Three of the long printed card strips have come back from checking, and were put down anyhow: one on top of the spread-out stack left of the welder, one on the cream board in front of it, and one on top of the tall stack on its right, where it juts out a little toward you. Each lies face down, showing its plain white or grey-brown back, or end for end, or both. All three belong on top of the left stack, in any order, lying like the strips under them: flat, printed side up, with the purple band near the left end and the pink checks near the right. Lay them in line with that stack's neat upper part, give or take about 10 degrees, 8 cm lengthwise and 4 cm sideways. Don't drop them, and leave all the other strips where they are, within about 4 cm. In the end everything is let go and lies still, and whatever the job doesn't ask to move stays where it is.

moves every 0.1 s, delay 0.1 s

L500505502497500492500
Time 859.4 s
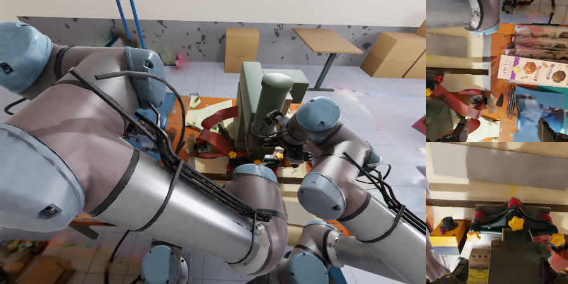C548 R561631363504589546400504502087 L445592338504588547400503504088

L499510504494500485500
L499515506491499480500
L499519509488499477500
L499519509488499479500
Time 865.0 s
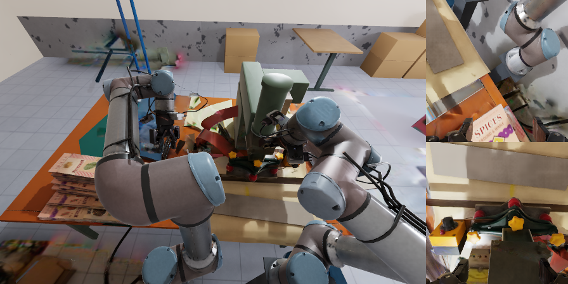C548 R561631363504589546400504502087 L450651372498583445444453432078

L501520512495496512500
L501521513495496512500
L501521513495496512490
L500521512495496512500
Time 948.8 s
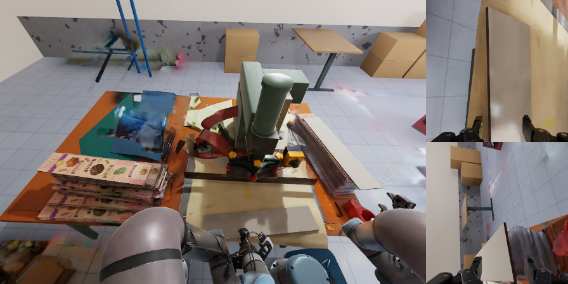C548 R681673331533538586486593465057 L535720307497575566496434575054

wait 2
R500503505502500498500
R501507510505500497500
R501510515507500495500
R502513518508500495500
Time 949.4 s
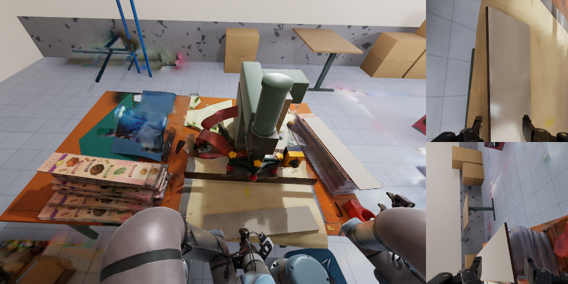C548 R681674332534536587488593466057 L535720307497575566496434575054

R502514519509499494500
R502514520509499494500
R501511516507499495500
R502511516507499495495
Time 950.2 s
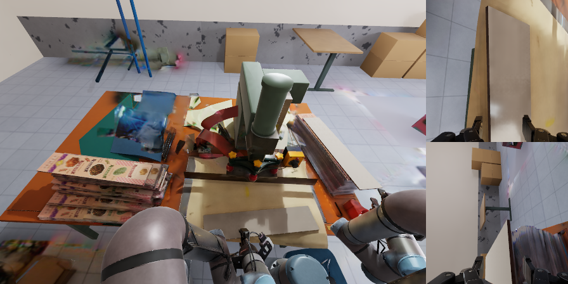C548 R682679340535521591496598479052 L535720307497575567496433574054

R503512520508499495500
R503510516506499496500
R503509516504499497500 L499505502
R504507515503500498500 L500508504500499500500
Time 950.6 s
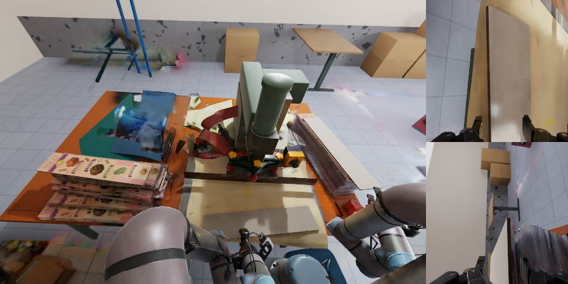C548 R682682345535514592500599485047 L535721307497574567496433574054

R505506515 L500511506500498500500
R505505514 L500513507
R505505513 L500513507
R505504512 L500512506500498500500
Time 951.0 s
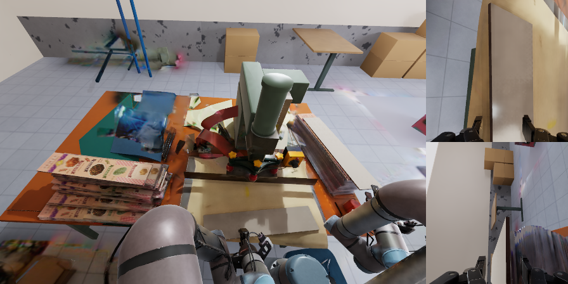C548 R683684349536512593501599487047 L535723308496574567495433574054

R504504511 L500511506
R504504510 L500510505
R503503509 L500509505500498500500
R503503509 L499508504
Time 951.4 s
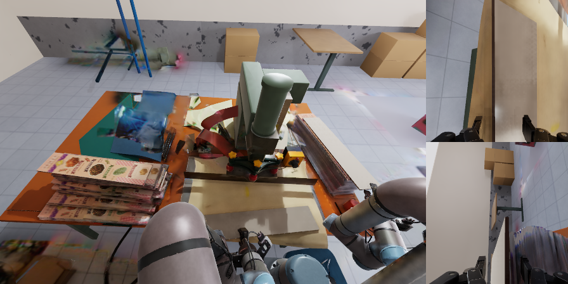C548 R684684351536512593501599487047 L535726309495574567494433574054

R503503508 L499507504
R503503507 L500506504
R503502506501500500500 L500506504
R502502505 L500505503
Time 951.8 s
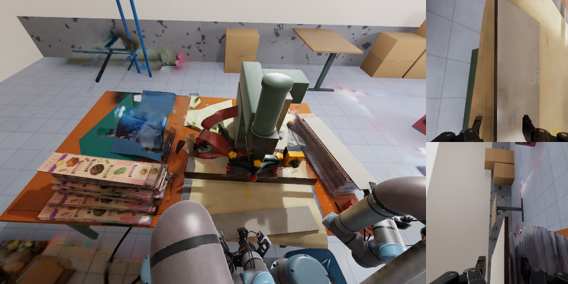C548 R685685353536512593501599487047 L535728310495574567494433574054

R502502504501500500494 L500504503
R501501504500500499494 L500503503
R501501504500500500494 L500503503
R501501504 L500503503
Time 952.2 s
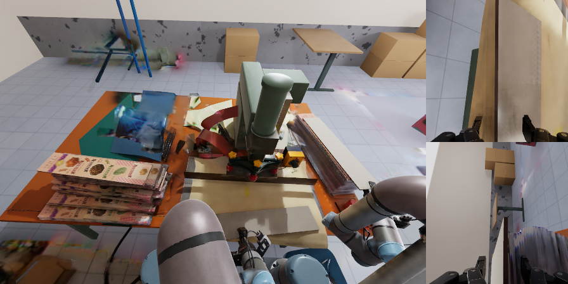C548 R685685354536511593501599488044 L535729311495574567493433574054

R501501503 L500503504
R501501503 L500503504
R501501503 L500502504
R501501503 L500502504
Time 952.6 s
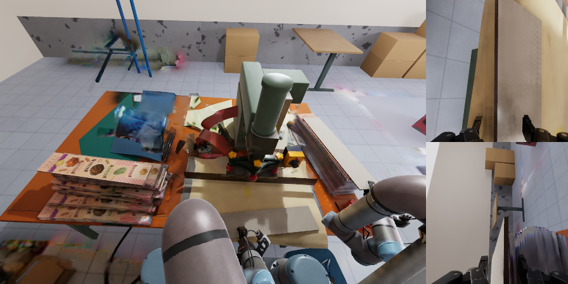C548 R685685354536511593501599488041 L534729311495574567493433574054

R501501503 L500502503
R502501503 L500502503499499500495
R502501503 L500502503499499500495
R502501503 L500502503499499500495
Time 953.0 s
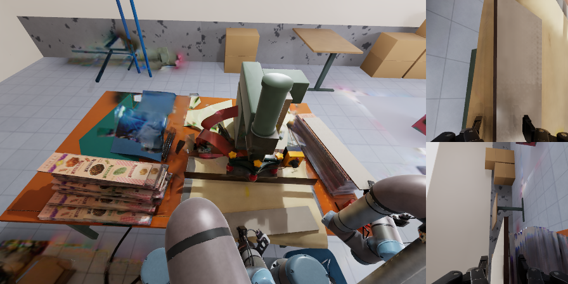C548 R686686355536511593501599488041 L534730312494574567493433574054

R501501502500500500460 L500502502499500500460
R500501501500500500460 L501501502500500500460
R500500501500500500460 L501500501500500500460
L501500501500500500460
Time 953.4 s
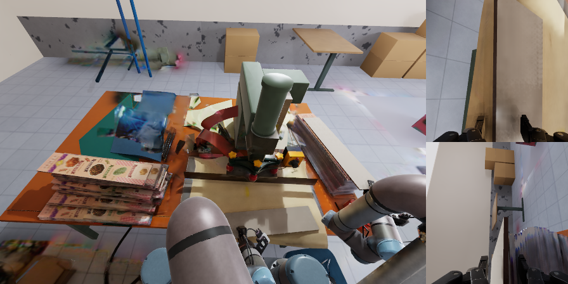C548 R686686356536511593501599488034 L534730313494574567493433574044

R500500500500500499473 L500500501500500500463
R500500500500500499489 L500500500500500500468
R500500499500500500490 L500501500500500500468
R500500499500500500490 L500501500500500500468
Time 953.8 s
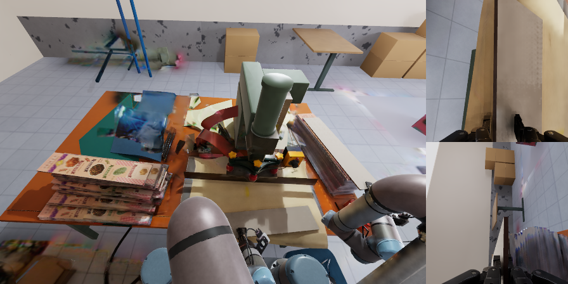C548 R686686356536511593501599488009 L534730313494574567493433574033

R500500499500500500490
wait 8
R500494501502500500490 L500495501
R500488501504500500490 L500491502
R500482501505500501490 L500486503
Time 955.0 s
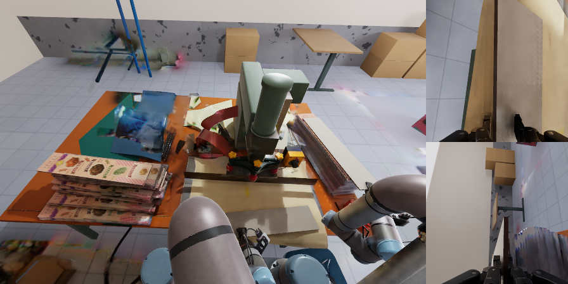C548 R686686356536511593501599488009 L534730313494574567493433574033

R500477501507500501491 L500482504
R500474501507500501491 L500481504500500500469
R500472500508500501492 L500480504500500500471
R500472500508500501492 L500480504500500500473
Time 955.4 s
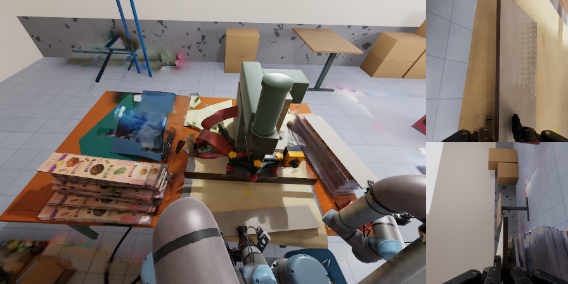C548 R686681356536507593500600493008 L534726314494574567493433574027

R500473500508500500492 L500481504500500500475
R500474500506500503492 L500481506500500500476
R499474499505499506492 L500481507500500500478
R499474499503499508492 L500481508500500500480
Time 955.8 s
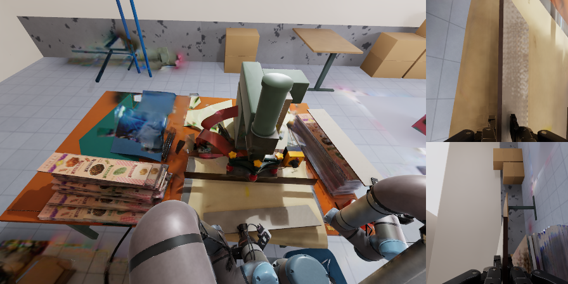C548 R686675356536502593499600498008 L534722315494574567493433574021

R498474498502499510492 L499481509500500500481
R498474498502500511492 L499482510500500500482
R498476498502500511492 L499483509500500500483
R497476498502500511492 L499483509500500500484
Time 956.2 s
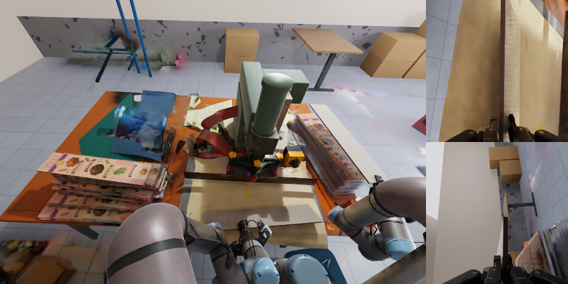C548 R686669355535503594491600500008 L534718317494574567493433574016

R496476497502500512492 L500483509500500500485
R495475497501500512492 L500483510500500500486
R495475496501500513492 L500482510500500500488
R495475496501500512492 L500482510500500499489
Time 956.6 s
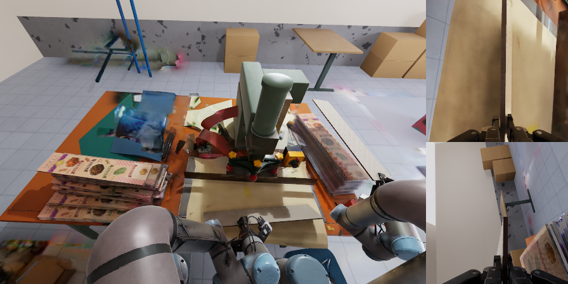C548 R685664355535505594481598501008 L534714319493574567493433574011

R494477496501500512492 L500483509499500499490
R494478497501500511492 L500484508499500499491
R493478497501499511492 L504486507497499500493
R493478497501499512492 L508487507496498500493
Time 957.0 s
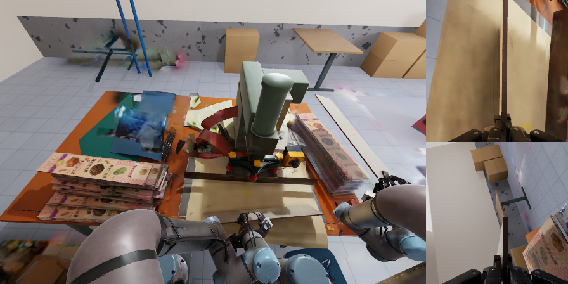C548 R684659354534509594471596502008 L534710322494575566493433574007

R492477497501499513492 L512489508494497499494
R492476497501500513492 L514489508493497499494
R491476497501500514492 L515490508492497499494
R491476497501500514492 L514489508492496499494
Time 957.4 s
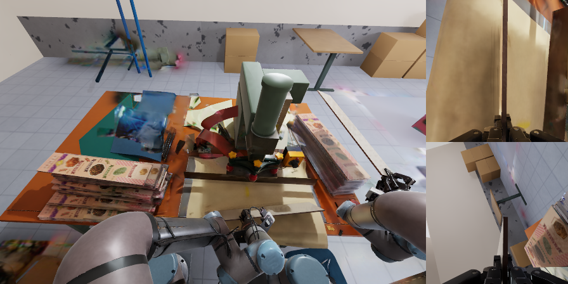C548 R682654353532512594462592502008 L536707324493577563492437577007

R490476498501500514492 L514488508492496499494
R490476499501500514492 L513486508491496499494
R490476500501500514492 L512485508491496499494
R490476500500499513492 L511485507491496499494
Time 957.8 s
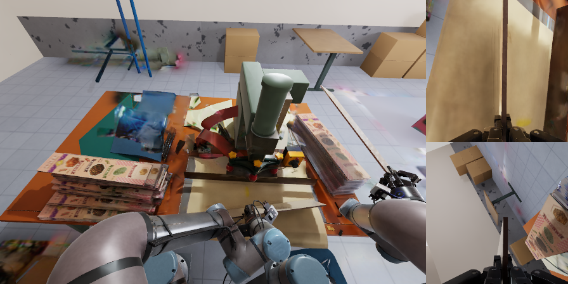C548 R680648352531516594450586502008 L540705326491582556488443582007

R491476502500499513492 L509484507491495499494
R491476502500499512492 L507483507490495500494
R491475503500499512492 L506482507490495500494
R491475504500499512492 L505481507490495500494
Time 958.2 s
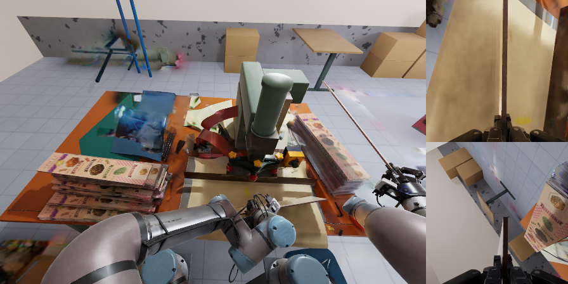C548 R678643353529519594442581501008 L542702327490586550485449585007

R491475505499499512492 L504481507490496500494
R491476506499498511492 L502480507490496500494
R492476507499498511492 L499480507490496500494
R492475507499498510492 L497480506490497501494
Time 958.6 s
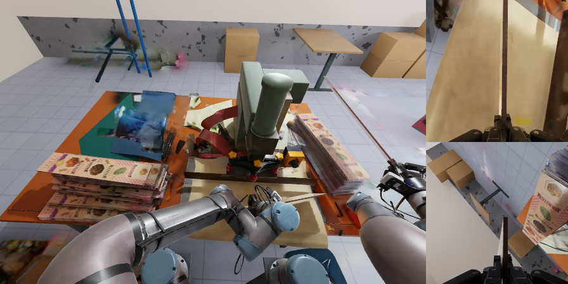C548 R676638354526523594434575500008 L542697329488590542482457588007

R492475508499498510492 L496480506490497501494
R492475508499498510492 L495480506489497501494
R493479507499498508492 L496483505491497500494
R493479507499498507492 L495484504491497500494
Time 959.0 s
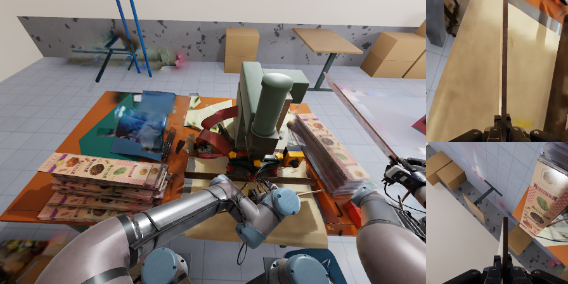C548 R674633355522526594428569498008 L542693331486593533480464591007

R494479508499498506492 L493485504492498500494
R494478509498498506492 L491484504491498501494
R493477510498498507492 L490484504491498501494
R494478509498498506492 L491485504491498501494
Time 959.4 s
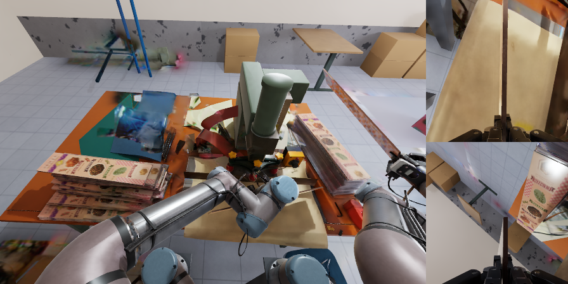C548 R673628357519529594424565496008 L540690332486595526478471593007

R493478509498497506492 L489485504491499501494
R493478510498497506492 L488485504491499501494
R494481508499498505492 L489487503492499500494
R495482508499498504492 L490488502493499500494
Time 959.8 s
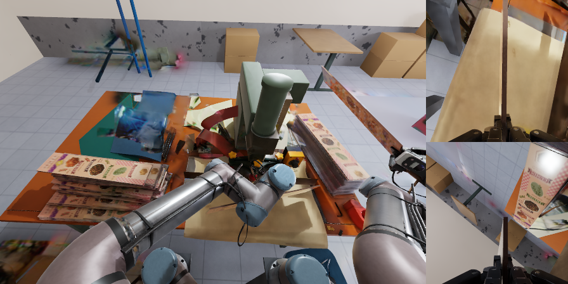C548 R671623359516531594421561493008 L537686332484597518477479595007

R495483507499498504492 L490489502493499500494
R495483507499498503492 L490490502493500500494
R495483507499498503492 L489490502493500500494
R494481508499498503492 L488490502492500500494
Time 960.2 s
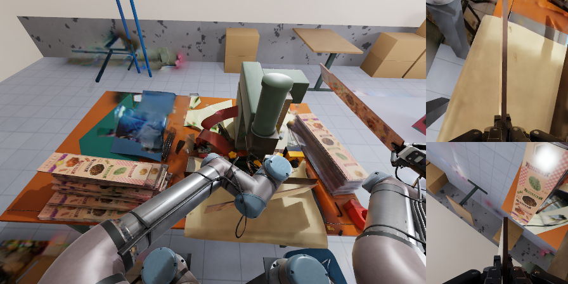C548 R670620361513533593419558491008 L535684333484598512477485596007

R494479509498497504492 L486489502491500500494
R493478510498497504492 L485489502491500500494
R493477510498497504492 L484489502490501499494
R492476510498497504492 L483489502490501499494
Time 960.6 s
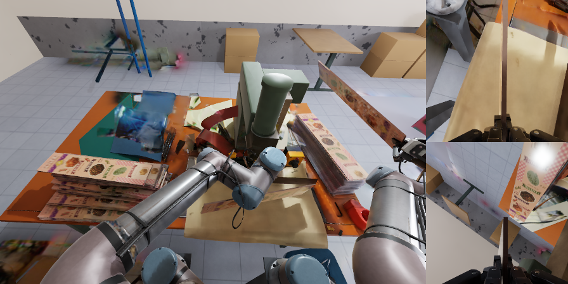C548 R669616363510535593417555488008 L532682333484599505477492597007

R492476510498497504492 L482490501490501499494
R491476510498497504492 L482490501490501499494
R491476510498497504492 L482490501490501498494
R491476510498497504492 L482490501490502498494
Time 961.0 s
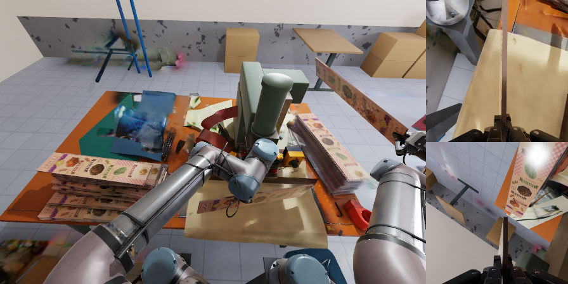C548 R667611365507537593416552485008 L528680334485599496478500597007

R493480508499497503492 L485492501492501498494
R494484506499498502492 L489493501494501499494
R495488504 L492495500496501499494
R495486505499498502492 L491495500495501499494
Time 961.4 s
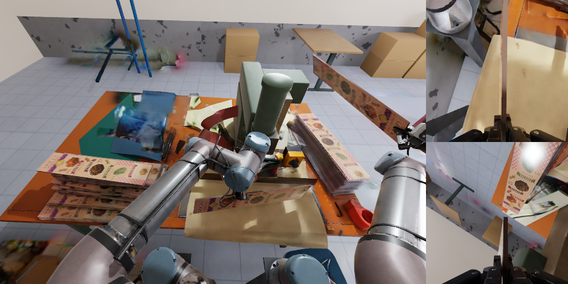C548 R666606367504539592415550483008 L524678334487599489479508597007

R493483506499498502492 L488495500493502498494
R492480507498497503492 L485494500492502497494
R491478508498497503492 L483493501491502496494
R492482506499497502492 L486494500493502497494
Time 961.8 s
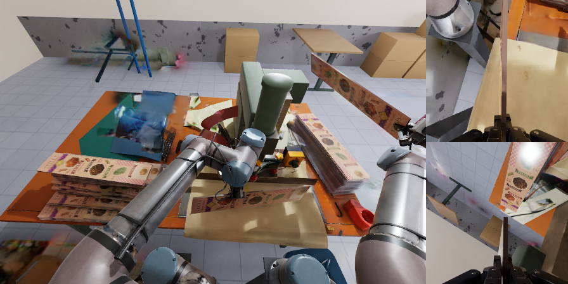C548 R665603368502540592414548481008 L521677334488598484480513597007

R492481506499497502492 L485494500492502496494
R492481506499497502492 L485494500492502496494
R491480507498497502492 L484494500491502495494
R493483506498498502492 L486495500493502496494
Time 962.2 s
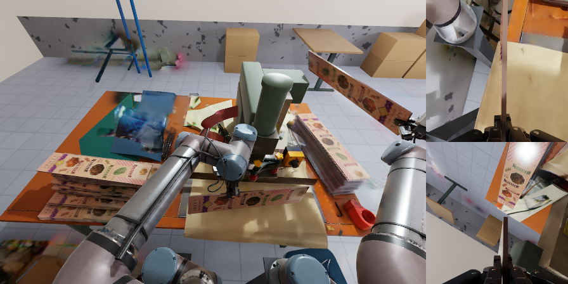C548 R663599370499541591414546478008 L518676334491597478482521596007

R493484506498498502492 L487495500493502496494
R493485505499498502492 L488496500494502496494
R493486505499498502492 L489496500494502496494
R493486505499498502492 L489496500495502496494
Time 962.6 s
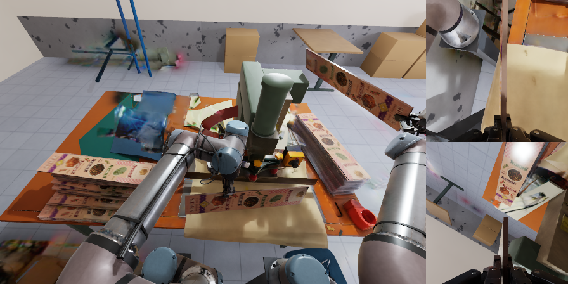C548 R661595371497543590414544476008 L514675334494596472485527595007

R493487504499498502492 L490496500495501496494
R495490503 L493497500497501497494
R495491503 L493497499497501497494
R496491503499498501492 L493497499497501497494
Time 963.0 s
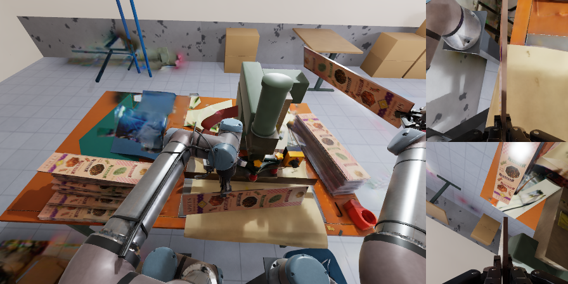C548 R660593372495544590413542474008 L512674334496595468487532594007

R496491503 L493497499497501497494
R496491503 L493497500497501497494
R496492503 L494497500497501497494
R496492503499498500492 L494497500497501497494
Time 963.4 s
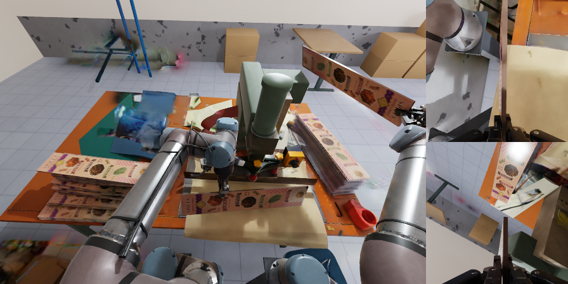C548 R659591372493544589413542473008 L510674334499594465488534593007

R496493502 L495498500498501497494
R496493502 L495498500498501497494
R497494502 L496498500
R497494502 L496498499
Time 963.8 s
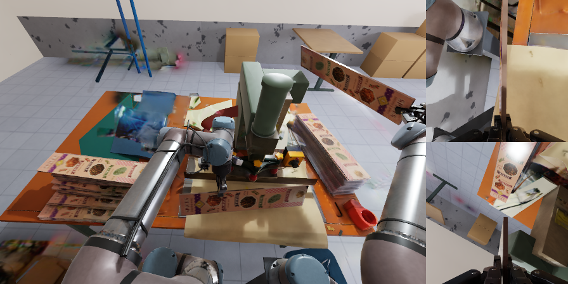C548 R658590373492545589414541471008 L509674334501593463490537593007

R497494502500499501492 L496498499498500498494
R498495501 L497498499
R498495501 L497499499
R498496501 L497498500
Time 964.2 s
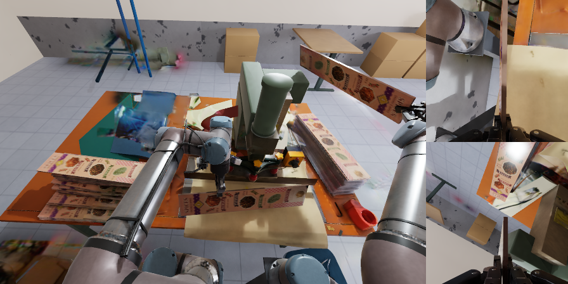C548 R658589373491545589414541471008 L508673333502592462491538592007

R498495501 L497499500499501498494
R498495501 L497498500
R497495502499499501492 L497498500499501498494
R497495502 L497498500498501498494
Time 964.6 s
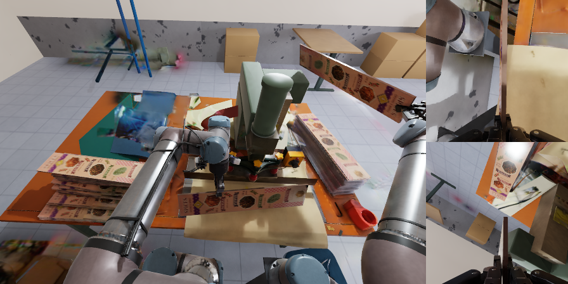C548 R657588373491545589413541471008 L507673333503592461492539592007

R497495502 L497498499
R497496501 L497498500
R498496501 L498499500
R498497501
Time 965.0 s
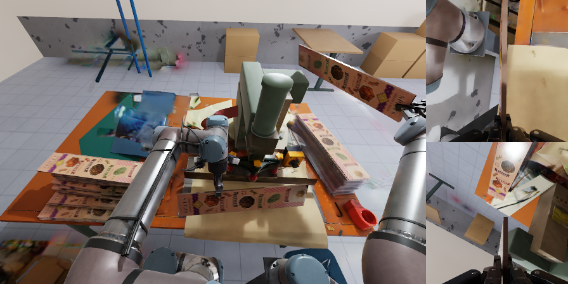C548 R657587374490546588413540470008 L507673333504591460493540591007

R499497501
R499498501
hold
hold
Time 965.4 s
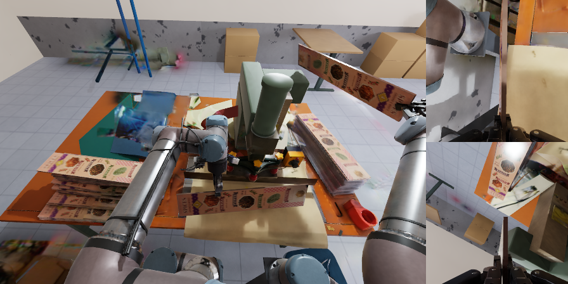C548 R657587374490546588413540469008 L506673333504591459493541591007

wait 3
R497498502502500501492 L494500502498500501494
R493496504504501502492 L489500504497500502494
R490494507506501504492 L483500507495501503494
R487493508507502505492 L480501509494501504494
R485491509508502505492 L478501510494501505494
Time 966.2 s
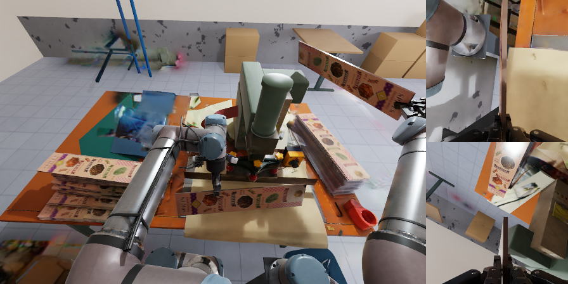C548 R655586375490544589413539471008 L504673334503590457493543590007

R485491509508502505492 L477501510494501505494
R486492508508501505492 L479501509494501505494
R485492507507501505492 L479500508494501505494
R484492506507500505492 L479500508494502504494
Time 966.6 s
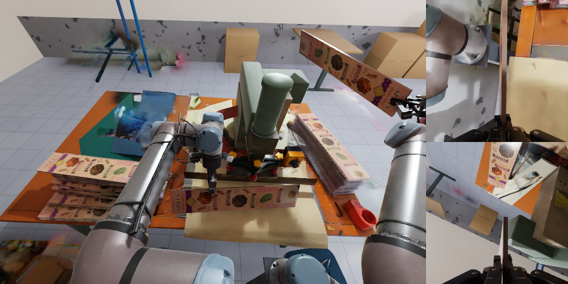C548 R652584377489537592410537475008 L499673336499588453492547588007

R483492506508500505492 L478499509494502504494
R483492505508500506492 L477499509493502504494
R482492505508500506492 L477499509493502504494
R482492505508500506492 L476499509493502505494
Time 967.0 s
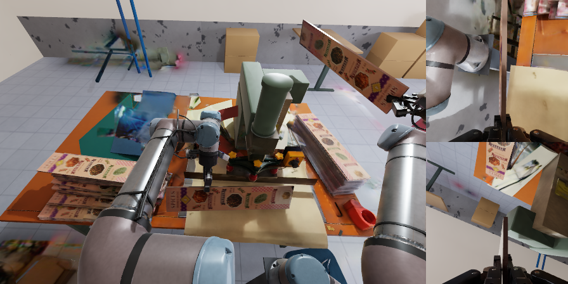C548 R648582379488531594409534477008 L494673338496586448491551585007

R483492504508500506492 L477499509493502504494
R482492503507500506492 L477499509493502504494
R481493502507499506492 L477499509493502504494
R481493501507499506492 L477499509493502504494
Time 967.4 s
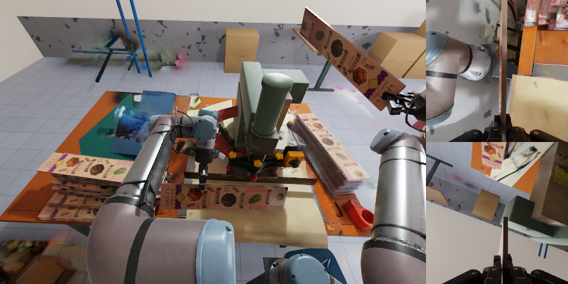C548 R644580380487525596407530479008 L489672340492582444491556582007

R480493501508499506492 L477498509493502504494
R480493500508499506492 L476498509493502503494
R480493500508499506492 L476498509493502503494
R482494500507499506492 L478498508494501503494
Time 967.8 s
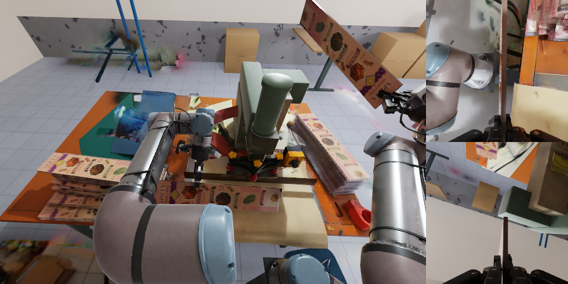C548 R640578380485518597406527480008 L483672342489578439490560579007

R482495499506498506492 L478498508494501503494
R482495498506498505492 L478498507494502503494
R482495498506498505492 L478498508493502502494
R481495497507498505492 L477498508493502502494
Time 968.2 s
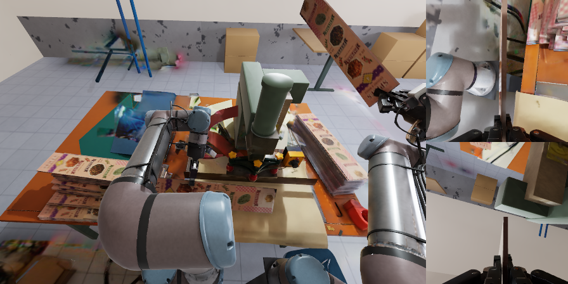C548 R636577380483512598405523481008 L478671344486575435490564576007

R481495497507498506492 L476498508493502502494
R481495497507497506492 L476498508493502502494
R481496496507497506492 L476497508493502502494
R483496497506498505492 L479498507494502502494
